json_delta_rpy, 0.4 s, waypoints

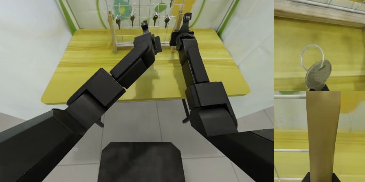R 786 -185 104, 97 1 -26, 1 -100 0, 18. L 676 -49 80, 63 -28 -73, -2 -94 35, 6. Base. Camera 217 23 465, 50 1 -87, 1 -100 -1

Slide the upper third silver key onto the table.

{"right": {"position": {"x": 0.0, "y": 0.1, "z": 0.0}, "rotation": {"roll": -0.4, "pitch": -0.3, "yaw": -0.1}, "grip": 0.13}, "left": {"position": {"x": 5.0, "y": 0.0, "z": -25.0}, "rotation": {"roll": -2.0, "pitch": 4.4, "yaw": -2.1}, "grip": 0.00}}
